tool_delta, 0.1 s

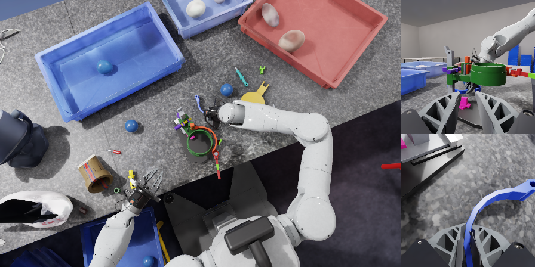R 44 1234 408, -43 86 27, 7 -26 96, 7. L -172 1097 109, 59 -6 81, 81 0 -59, 17. Camera 1257, 0 97 24, 100 0 0

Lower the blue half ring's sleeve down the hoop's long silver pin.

R529519450499501500493 L500500500500500500501
